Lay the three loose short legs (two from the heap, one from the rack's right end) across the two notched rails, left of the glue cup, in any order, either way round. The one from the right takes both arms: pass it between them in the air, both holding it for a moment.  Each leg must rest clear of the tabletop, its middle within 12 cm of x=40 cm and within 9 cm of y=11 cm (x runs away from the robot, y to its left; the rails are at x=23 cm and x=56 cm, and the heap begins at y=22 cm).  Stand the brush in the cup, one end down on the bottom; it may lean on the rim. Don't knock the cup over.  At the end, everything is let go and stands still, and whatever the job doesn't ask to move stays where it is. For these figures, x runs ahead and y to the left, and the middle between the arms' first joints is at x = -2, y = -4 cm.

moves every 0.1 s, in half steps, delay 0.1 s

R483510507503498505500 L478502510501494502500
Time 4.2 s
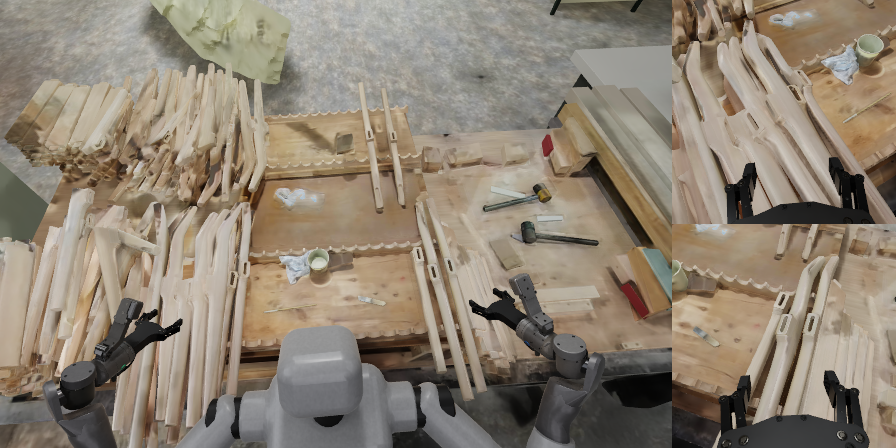C556 R602733350467558575591498541072e607740238 L385737336526559577595500468072e390738222

R468520513506494510500 L458506519499488503500
R440538525512490521500 L425512533499478503500
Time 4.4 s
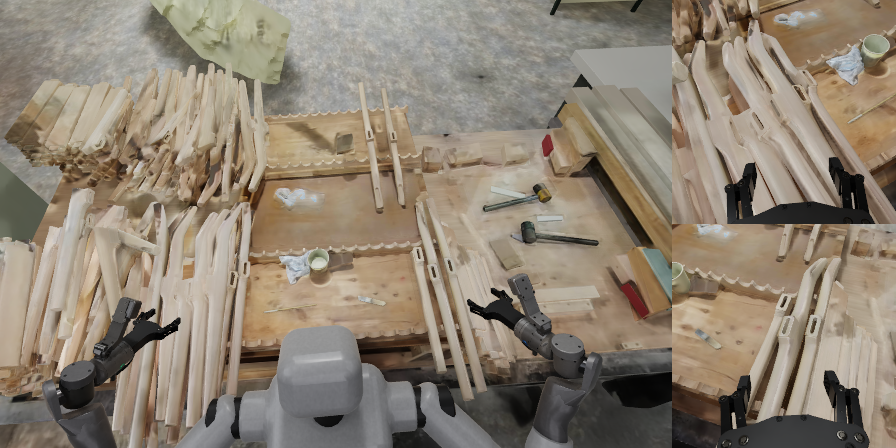C556 R600734351465556575591500542072e607742238 L382737337524559577596500471072e390738223

R420550534516486528500e470544487 L398514544500470504500
R404560538519482533500e464544486 L384516552499466507500
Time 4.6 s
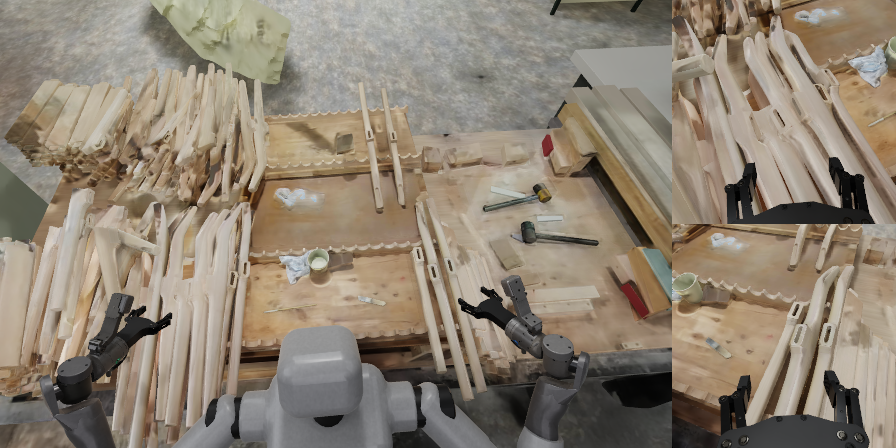C556 R593738355458549577589505546072e605747238 L373738341515559579598502480072e387738225

R403572539518484536500 L379516555499464507500e464490541
R394564540518482536500 L380520556501464506500e466488545
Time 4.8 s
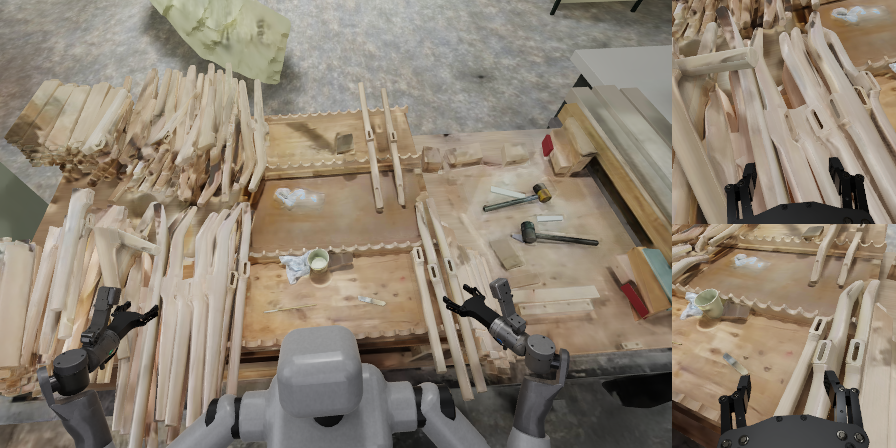C556 R584745359448538577585511552072e602751237 L360740347502559580600505493072e384738229

R389558540516480532500 L378526557498464505500
R387550536511476524500 L386530562501466506500
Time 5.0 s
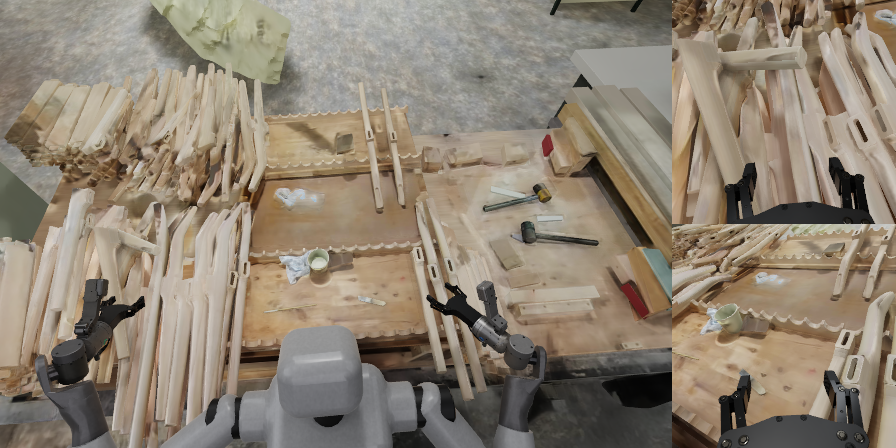C556 R573751363440526575580517558072e599757238 L347742352489559580599508507072e380737234

R388546534506476519500 L391532567504466507500
R385536533503474510500 L405540568504468507500
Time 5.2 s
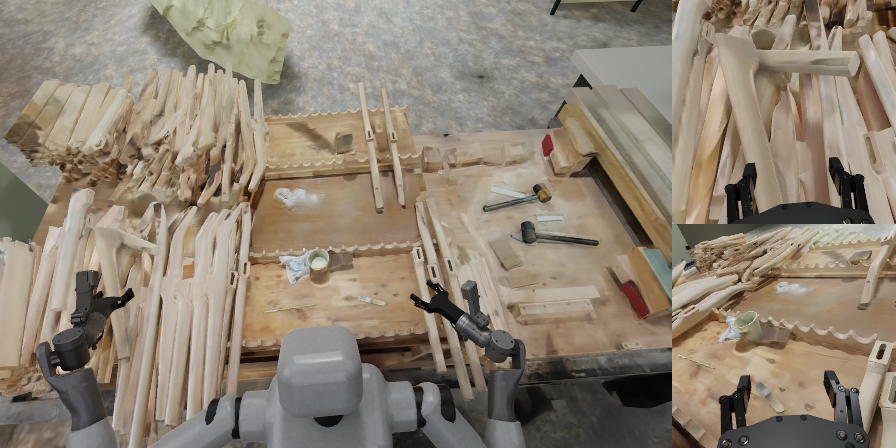C556 R562756367432518571573521565072e600760242 L335745359477558578597511521072e377737240

R383528532499472503500 L419544569504470507500e475476549
R381516529494468494500 L445538549502480503495e481472536
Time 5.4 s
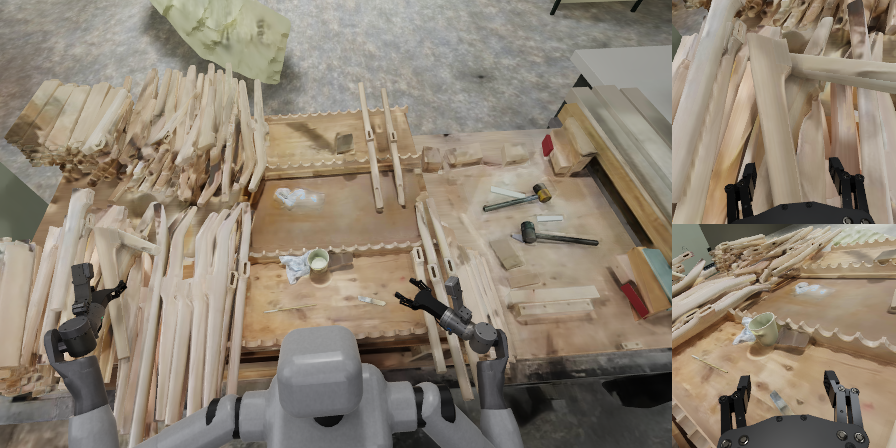C556 R550760370425516564566523571072e604761249 L325748366466555576594512533072e374736246

R379508525492466486500 L462534531499486503495
R377502522490464478500 L480518514501492502500
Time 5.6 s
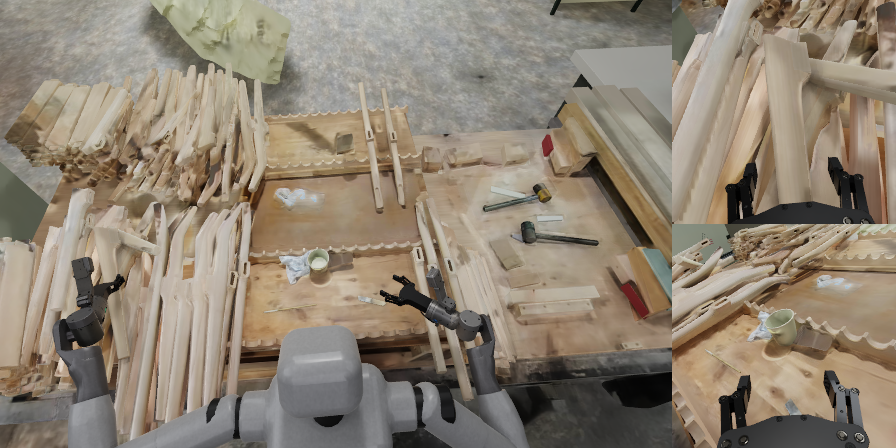C556 R537762373419520555558523578072e610760260 L320752371460554574591513539070e372734249

R375498518489462472500 L498508505
R379504513494462469500
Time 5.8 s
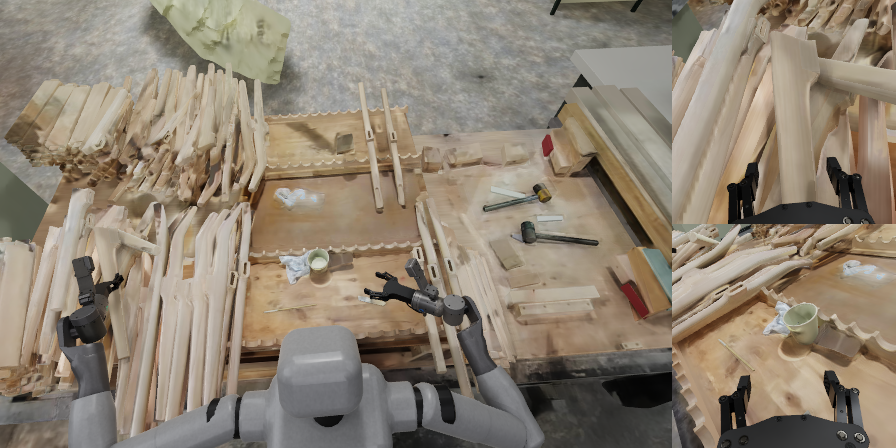C556 R524763375414529543549523584072e615755275 L318754372459554573590514541068e372733250

R383508513497462470500
R378516507499460470491e438534666
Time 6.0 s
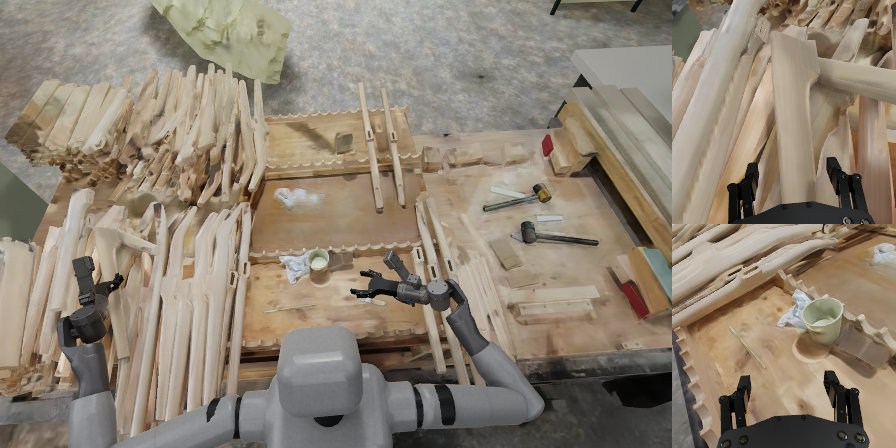C556 R514765375413539531541522588072e616753291 L318754372459554573590514541068e372733250

R367518500502456471491e419528665
R372526490506458474482
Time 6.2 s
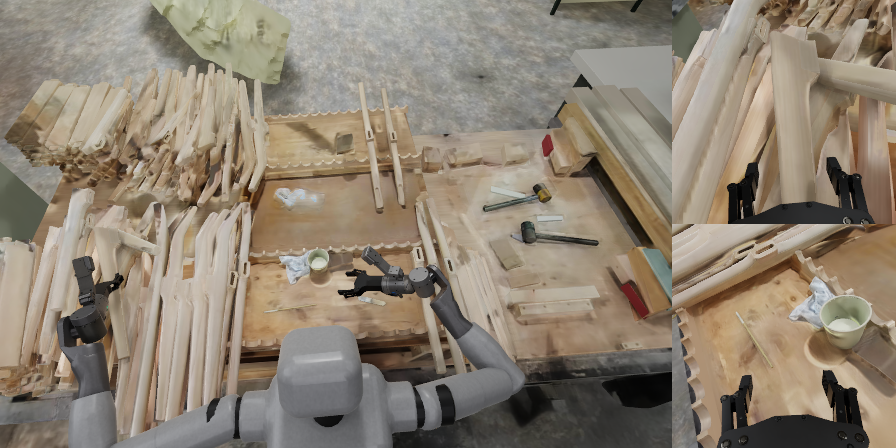C556 R502768376415549518531519593067e610756306 L318754372459554573590514541068e372733250

R385540484509460474486
R394556475510460476479
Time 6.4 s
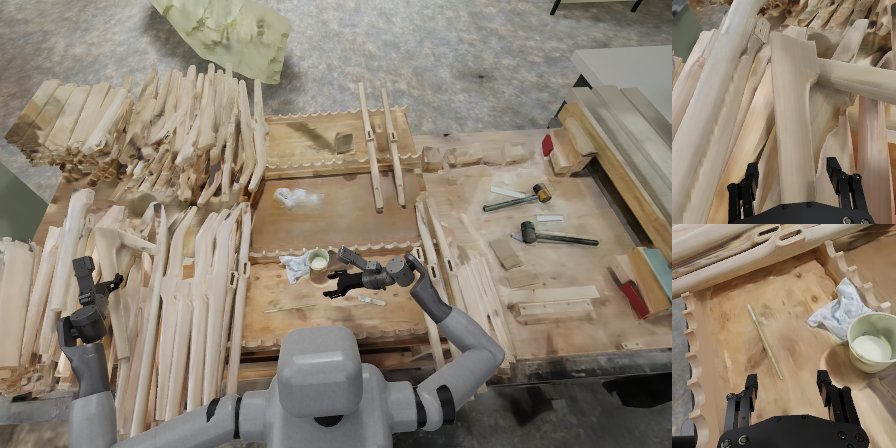C556 R489772374418557507518514597056e602757319 L318754372459554574590514541068e372733250

R396564471511462475486
R407562470510464478482
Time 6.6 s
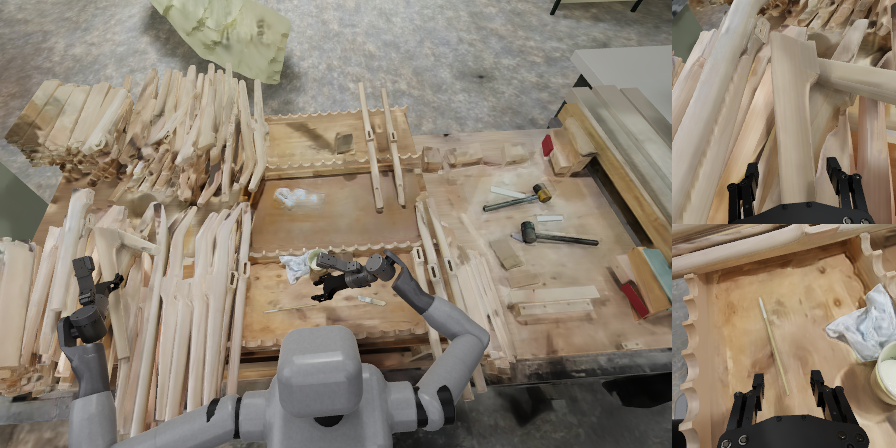C556 R479779372423564498505509599043e593756329 L318754372459554574590514541068e372733250

R414554470510466481489
R441540481506478487490
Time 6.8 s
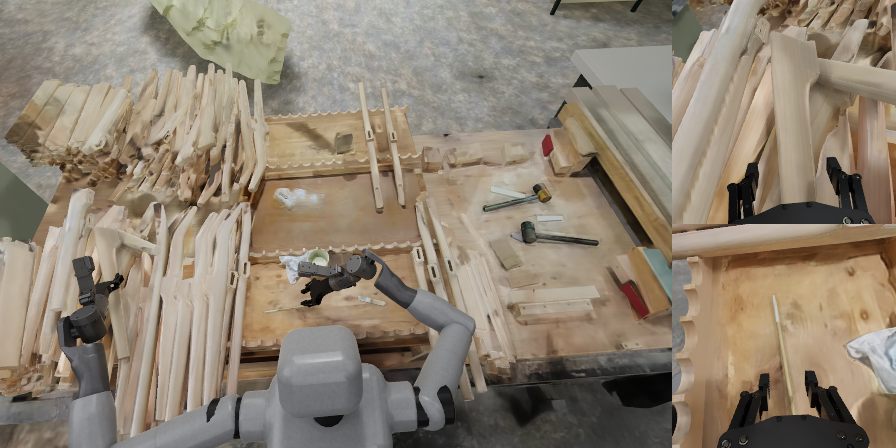C556 R470785368429570491493506600033e585754336 L318754372459554574590514541068e372733250

R460526486504484491495
R483514498502492495500
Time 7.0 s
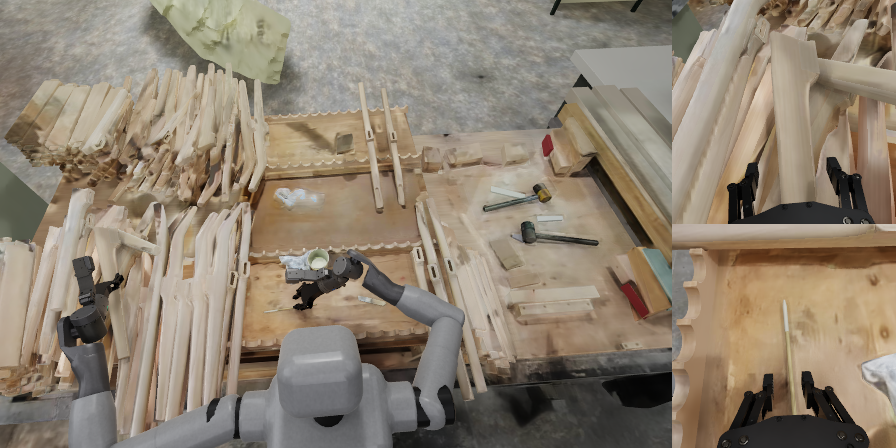C556 R464789366433573487486504599027e579753340 L318754372459554574590514541068e372733250

R493502499
hold
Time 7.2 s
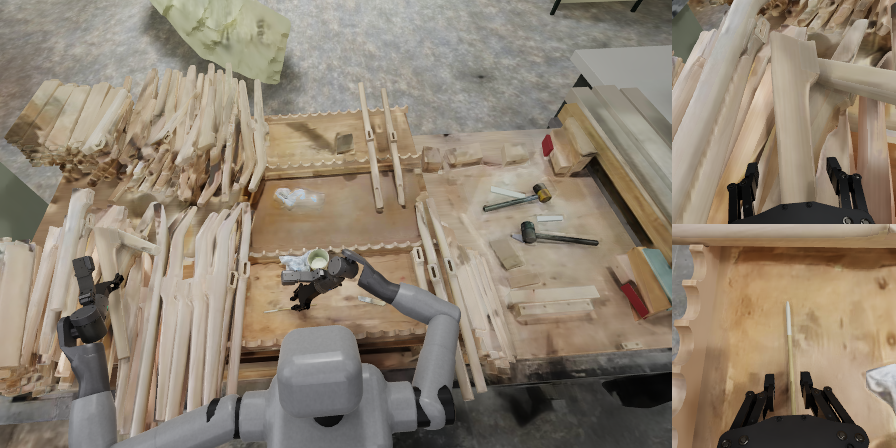C556 R463790366434574486484504599026e577752341 L318754372459554574590514541068e372733250

hold
hold
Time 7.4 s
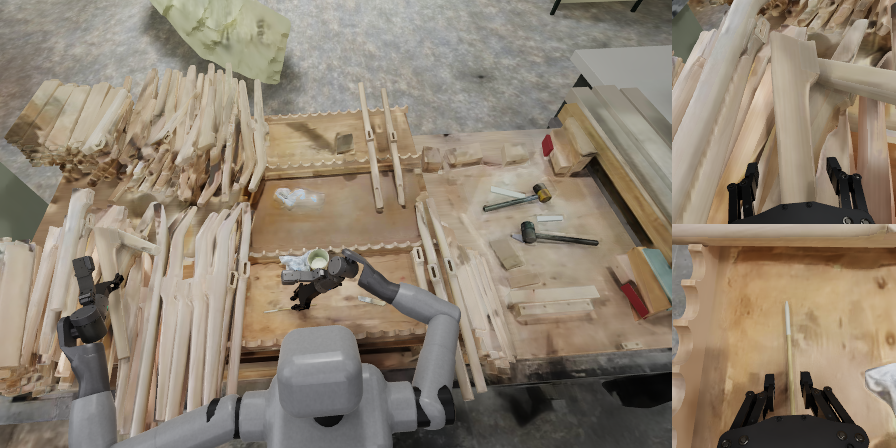C556 R463790366434574486484504599026e577752341 L318754372459554574590514541068e372733250

R499522503 L497512506497500499500
R501544506503500501500 L494524513
R505554504500502500493 L491542521494500497494
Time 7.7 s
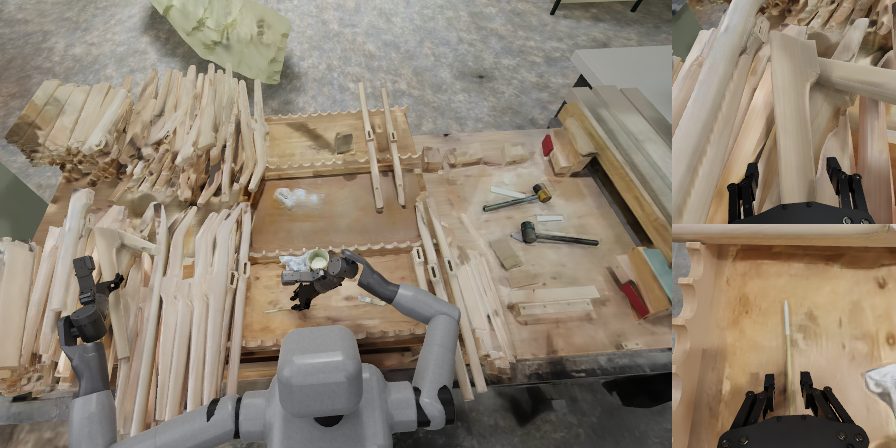C556 R462792367434574487483503599026e577753341 L318755373459554573590514541068e371733251

R505550502499502498493 L489554525491500496494
R504536502499502498493 L490544522492500498494
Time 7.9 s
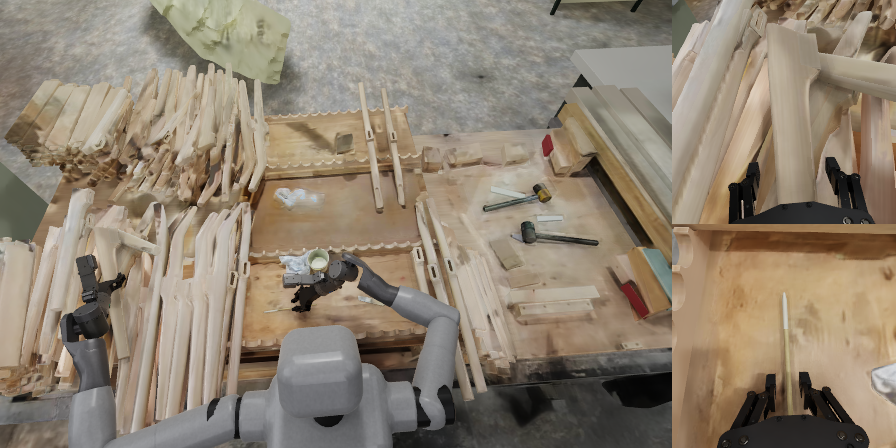C556 R463797367434574487484503599021e578755340 L317759375459556572590513540065e371732253

R501524502 L493534516
R498514501500500500482 L498524508497500499495
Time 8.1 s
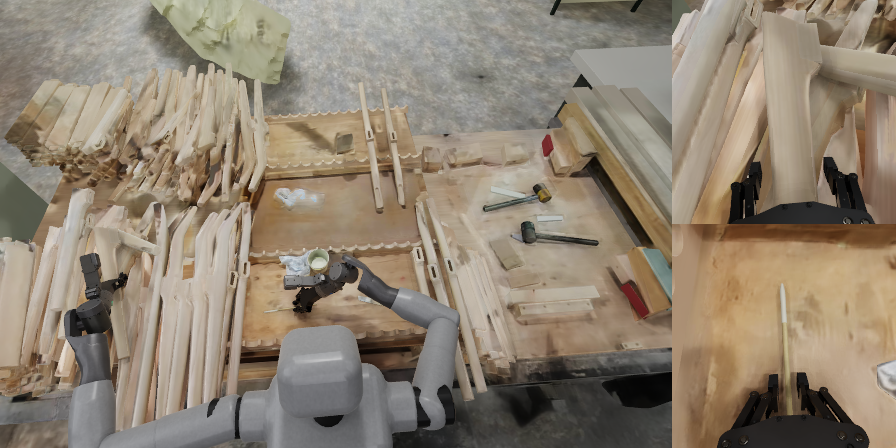C556 R463800367434574487484503599018e577756339 L316763377460558571591514540062e370730256

R500510500500500500483 L500522500
R502506499500500500493 L499514498500500500460
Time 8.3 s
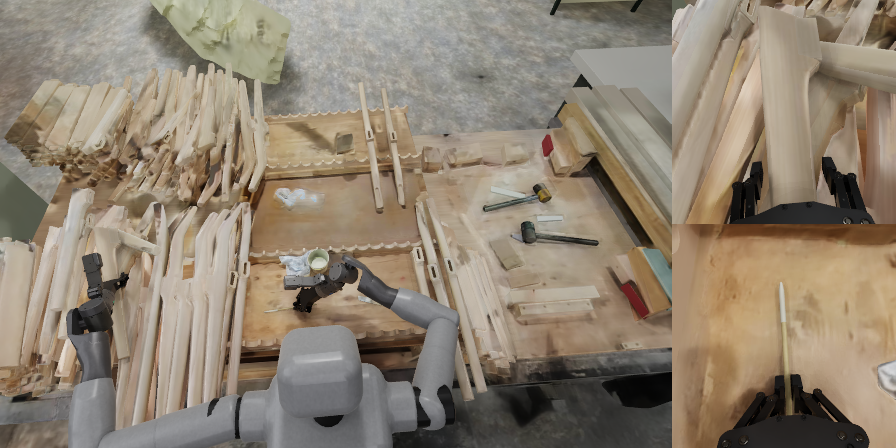C556 R463801367434574487484503599007e577756339 L316765378460558571591514540059e370730257

R502506499500500500494 L499510498500500500460
R502506499500500500494 L501508497499500498460
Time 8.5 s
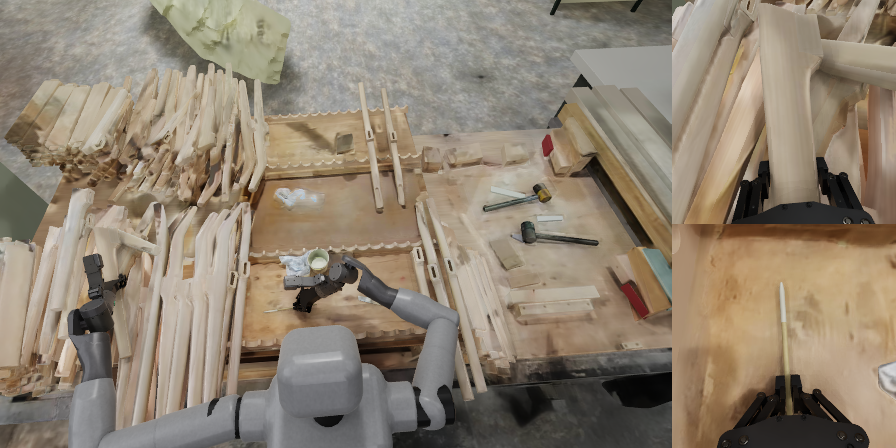C556 R463801367434574487484503599006e577756339 L316766378460558571591514540045e370730257

R502506499500500500494 L499506498497500499460
R502486499 L501506497497500499460
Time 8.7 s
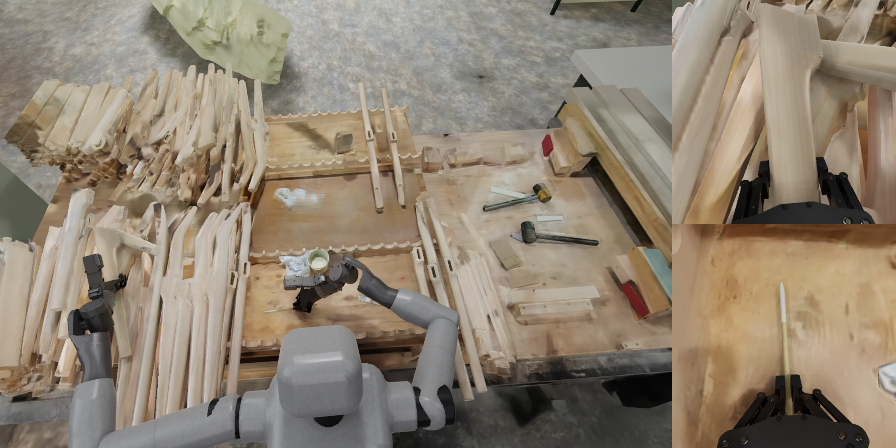C556 R463801367434574487484503599006e577756339 L316766378460558571591514540045e370730257

R502466499 L501506497
R505434504502500499494 L498488501498502501490
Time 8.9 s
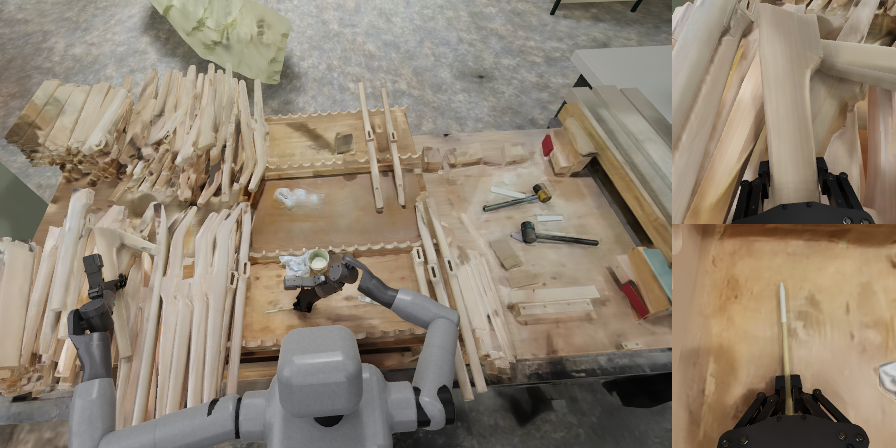C556 R463800367434574487484503599006e578755339 L316766378460558571591514540045e370730257

R508416509505500497494 L498468504498504501490
R524406526515502489494 L501436513502508499490
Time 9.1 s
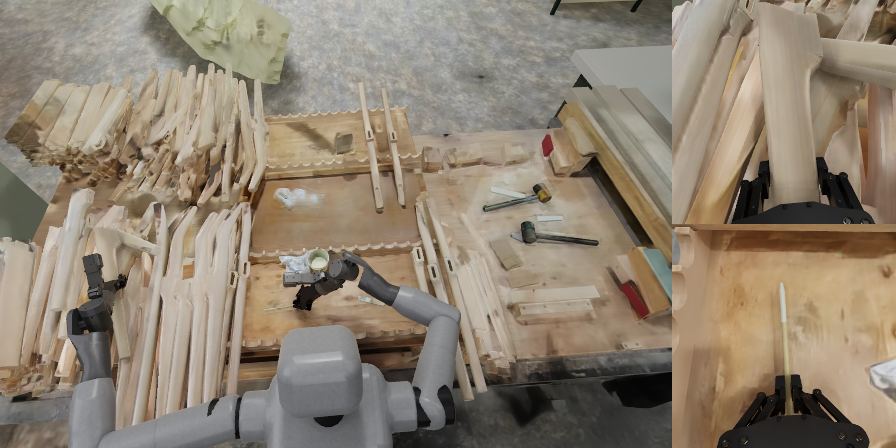C556 R464793367435575487484503599006e578752341 L316765378461559570591514539045e369730257

R540404537521504484494e511432524 L503408521504510500490
R557406555527506478494e517414522 L529402523507508496490
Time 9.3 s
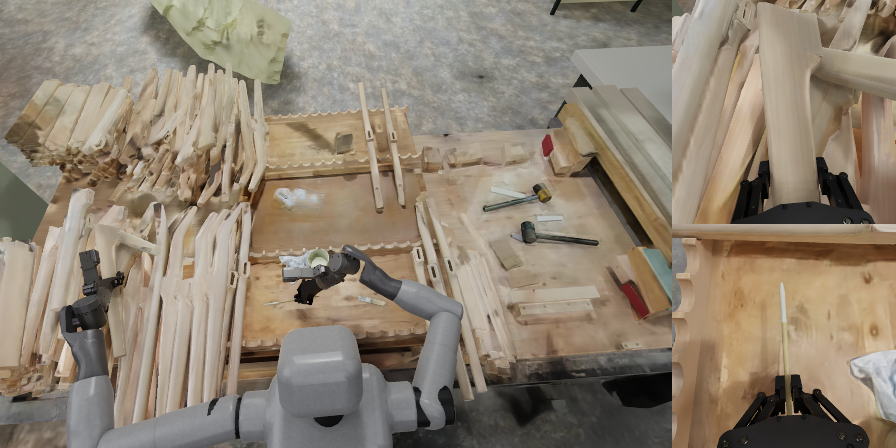C556 R467784370439579492485499599006e579746343 L316759379464560571592514536045e369729259

R566412564527506475494 L556406521507506492490
R578428573524508473494 L585408523508508491490
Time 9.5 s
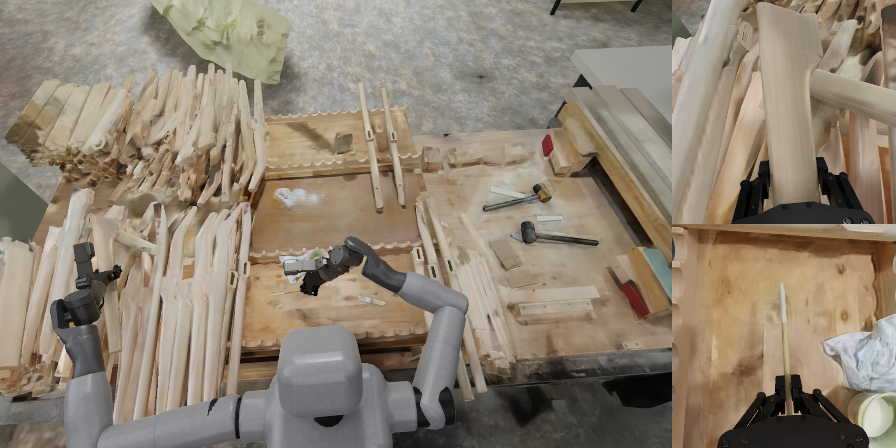C556 R473775375446584500487491599006e580737345 L320751380467560573593510534045e369729260

R585444581519510473494 L597406525512508489490
R591462588512512473494 L592416521510506490490
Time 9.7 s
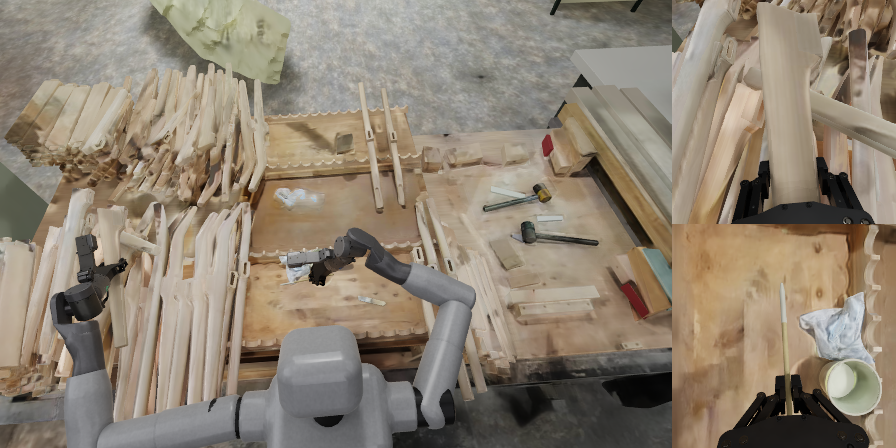C556 R481769382454589508488485598006e582728346 L329743382471560575595505532045e368728262

R592470590509512472494e506404494 L582422518508506491490
R588478586509512474494e502414492 L560440512506506494490
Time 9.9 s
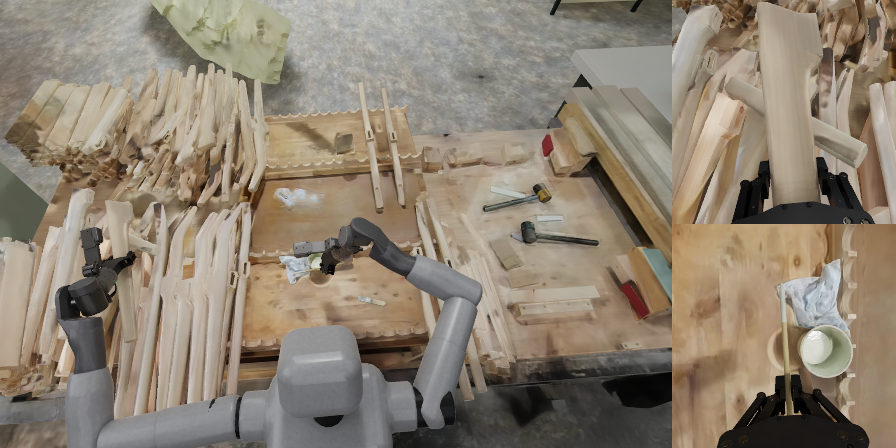C556 R490766391464592512490483598006e583719346 L339736384476559577595500531045e368728263

R583478582508512477494 L540456510505504497490
R560486558505510484494 L516476505
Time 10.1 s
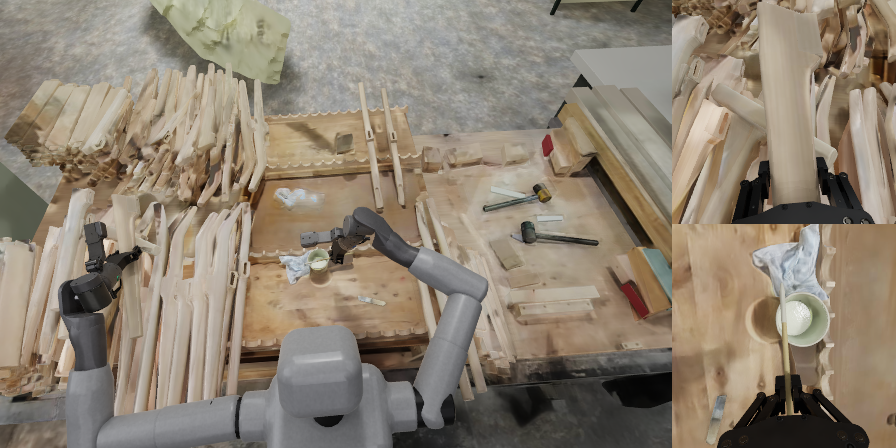C556 R499764399473595516492481598006e583711345 L344731385478559578596497529045e368727265

R537490537504506491494 L505486504
R516496516e497474495 L501490502
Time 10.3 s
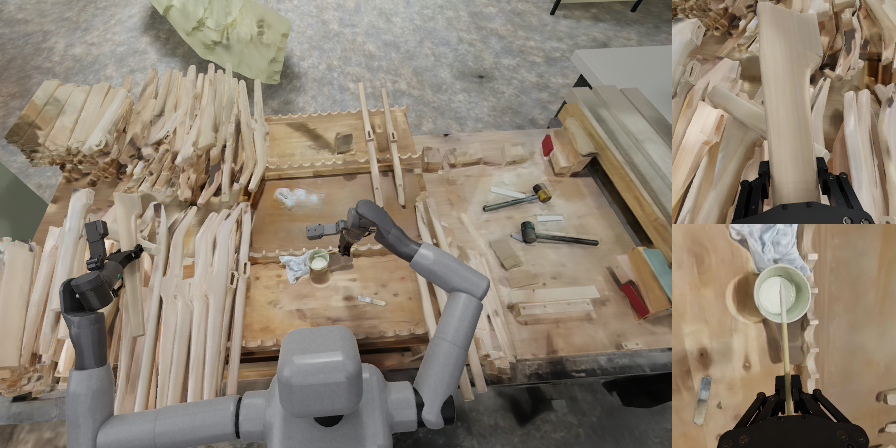C556 R504762405478596518494480598006e582708345 L346730385479559578596496528045e368727265

R506498506e498480497 L501490502
R505498504 L501492502
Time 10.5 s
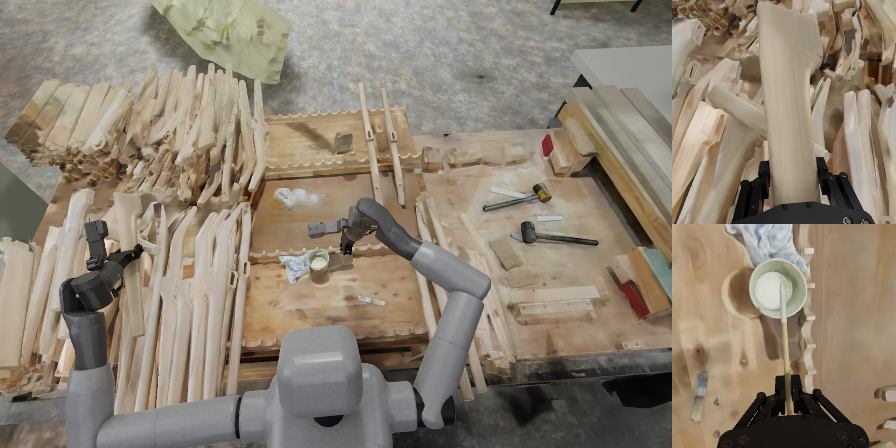C556 R505762405479596518494480598006e582706345 L346730385479559578596496528045e368727265

L501492502
L501492502
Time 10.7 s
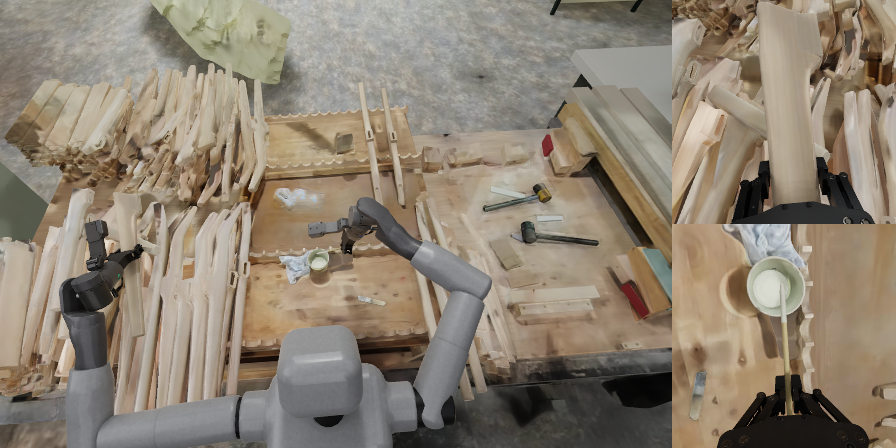C556 R506762406479596519494480598006e582705345 L346730385479559578596497528045e368726265

L499492503
L499492503
L498492501
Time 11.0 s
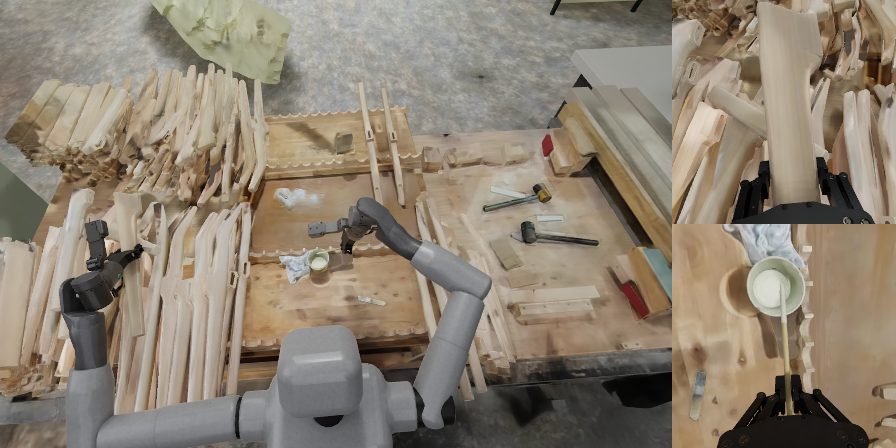C556 R506762406479596519494480598006e582705345 L346730385479559578596497528045e368726265

L500492500
L500494500
L501494502
L500494500
L498494501
L498494501
L498494501
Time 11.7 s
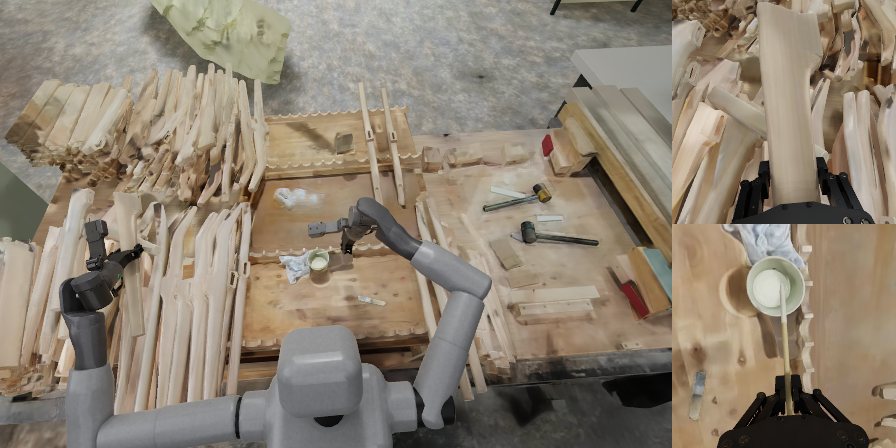C556 R506762406479596519494480598006e582705345 L346729385479558578596496528045e368726265

L501494502
L501494502
L500496500
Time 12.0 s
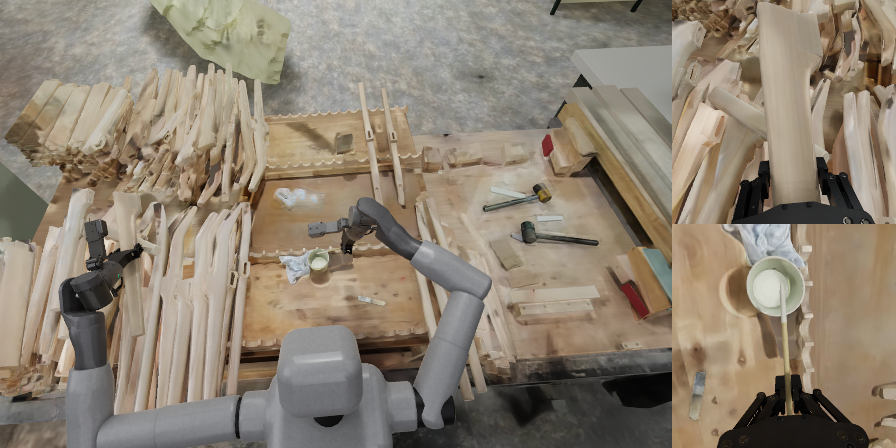C556 R506762406479596519494480598006e582705345 L346729385479558578596497528045e368726265

hold
hold
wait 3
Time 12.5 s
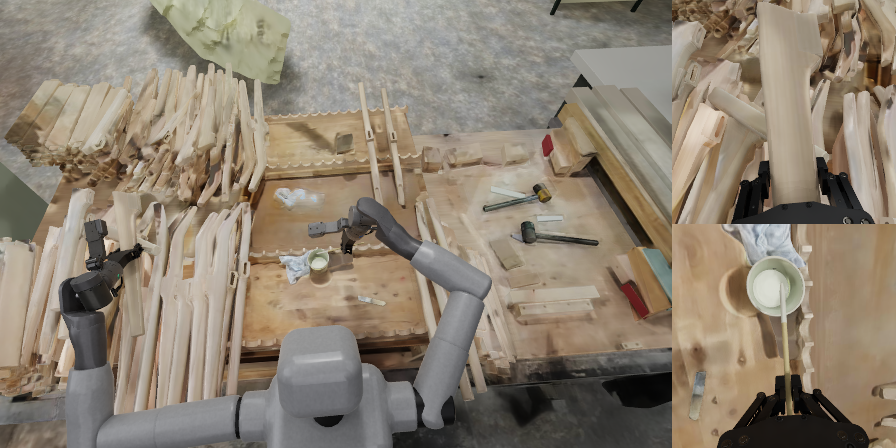C556 R506762406479596519494480598006e582705345 L346729386479558579596496528045e368726265

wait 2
R494504501502496492494 L521504500501502497490
R486510503505490484494 L539508501501506493490
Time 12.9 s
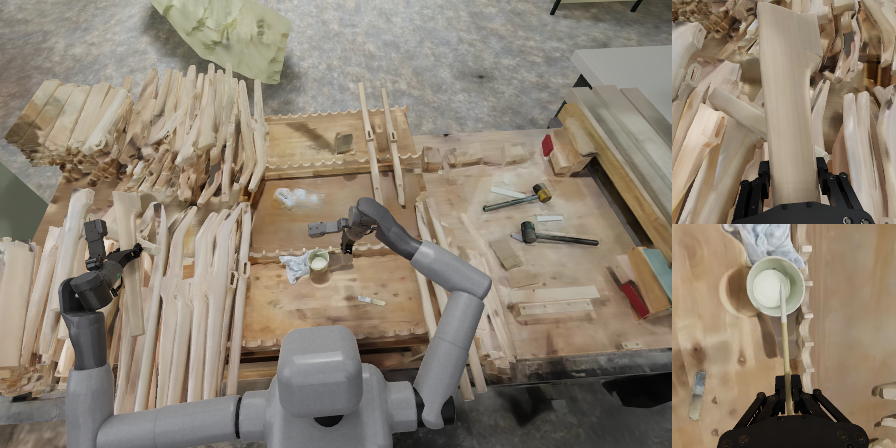C556 R506762406480596519494479598006e581705345 L346729386479558579596496528045e368726265

R470516503509482472494 L572516498500512488490
R463524507513476463494e413450513 L595522497498514485490
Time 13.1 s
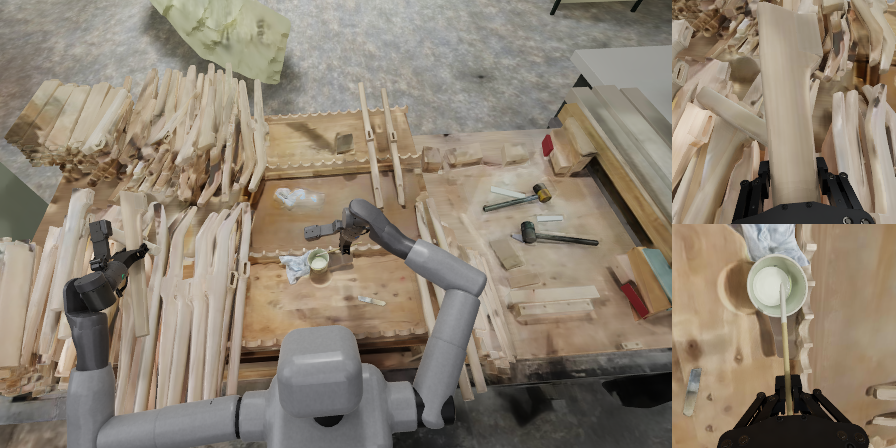C556 R504764407486597521488478597006e577703346 L352729386484558580597493525045e368727264

R459534505512476464494e406454509 L614528498497518483490
R469540511514480464494 L620528496499518482490
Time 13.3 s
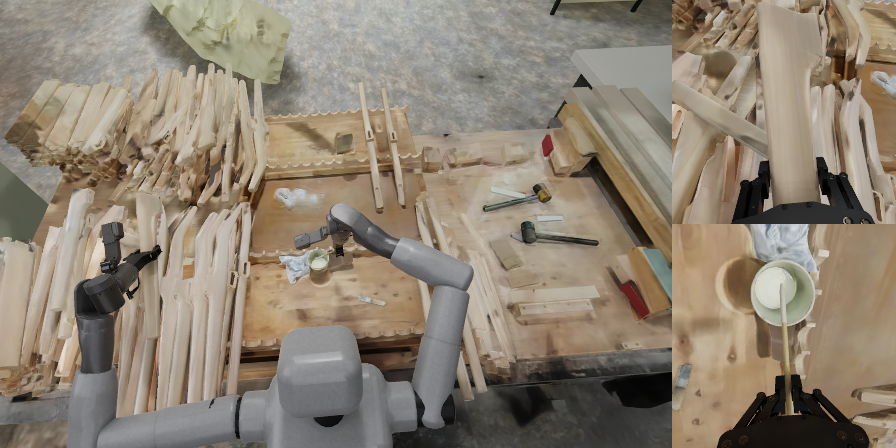C556 R500768407497597524476476594006e568699347 L363731385492559580597486519045e368728263

R476542507510486476494 L620536496496518481490
R479540500505492488494 L619540499496516481490
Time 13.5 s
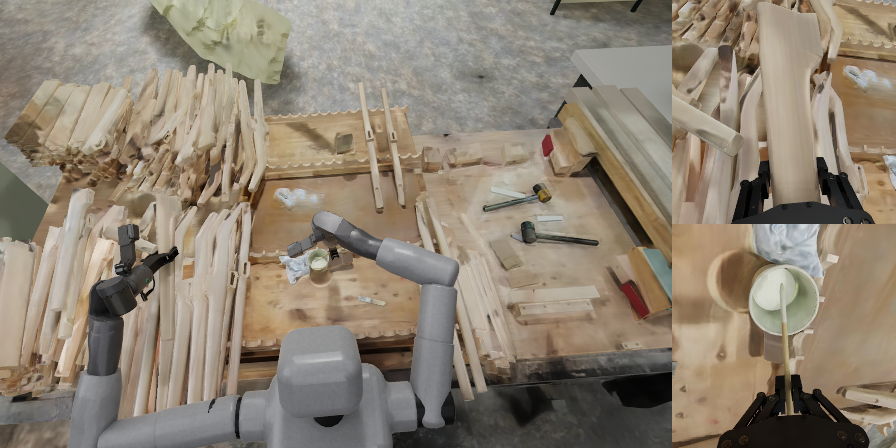C556 R497772408506596528467475591006e561697348 L376733385502559581597480513045e368728262

R491530500502498495494e474490499 L617548503496514484490
R496522498e481484495 L617552503494516485490
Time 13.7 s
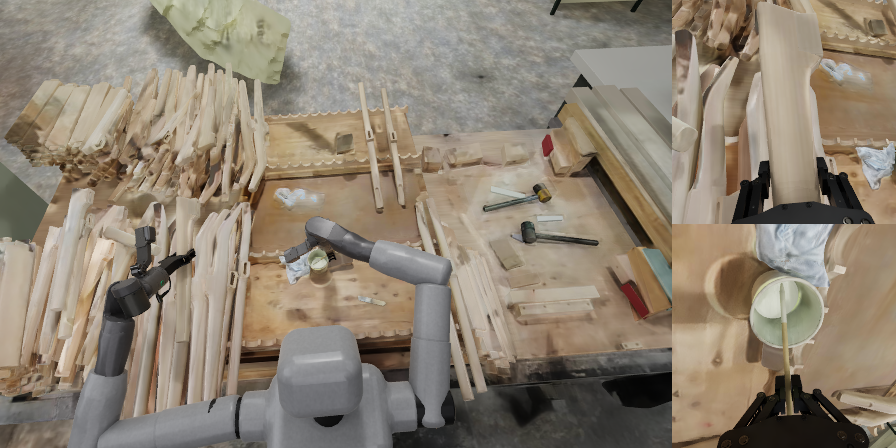C556 R495776407509595529464475590006e557697349 L388737386510559580596473508045e368728262

R504506507503500498529 L618558505492516486490
R502504503502500499529 L617560507493514488490
